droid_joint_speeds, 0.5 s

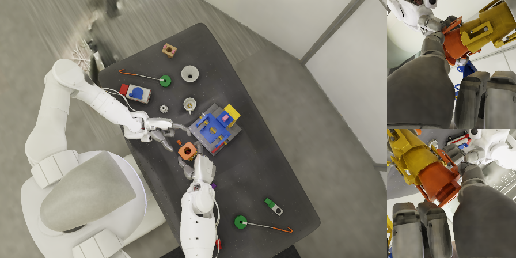R joints 112 -51 -35 115 -53 -10 -9, 400 -10 222, -18 64 -75, -98 -19 7, 67, tips -56 -59 199, -55 -139 198, -23 -77 97, -4 -81 91, 15 -88 82. L joints 68 -60 -19 114 -33 -42 28, 390 50 195, 18 -98 -9, 98 19 -11, 83, tips -56 52 200, -55 150 198, -21 75 100, -1 76 94, 18 83 84. Camera 385 -87 1322, 8 14 -99, 87 -50 0

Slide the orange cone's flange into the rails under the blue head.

[0.00, 0.00, 0.00, 0.00, 0.00, 0.00, 0.00, 0.75, 0.000, 0.000, 0.000, 0.000, 0.000, 0.000, 0.000, 0.000, 0.000, 0.000, 0.000, 0.000, 0.000, 0.000, 0.000, 0.00, 0.00, 0.00, 0.00, 0.00, 0.00, 0.00, 0.13, 0.000, 0.000, 0.000, 0.000, 0.000, 0.000, 0.000, 0.000, 0.000, 0.000, 0.000, 0.000, 0.000, 0.000, 0.000]
